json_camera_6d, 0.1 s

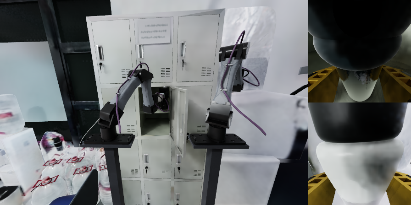R 585 -167 796, 35 -32 88, 93 -3 -38, 83. L 88 5 913, 51 -18 84, 86 10 -50, 73. Camera 274, -3 -97 -23
{"right": {"position": [0.585, -0.167, 0.796], "rotation": [-0.146, -0.946, -0.289, 0.926, -0.028, -0.377], "gripper": 0.083}, "left": {"position": [0.088, 0.005, 0.913], "rotation": [-0.008, -0.978, -0.207, 0.861, 0.099, -0.499], "gripper": 0.073}}

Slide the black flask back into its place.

{"right": {"position": [0.585, -0.167, 0.796], "rotation": [-0.146, -0.946, -0.289, 0.926, -0.028, -0.377], "gripper": 0.074}, "left": {"position": [0.064, -0.010, 0.911], "rotation": [-0.011, -0.979, -0.205, 0.915, 0.073, -0.397], "gripper": 0.063}}
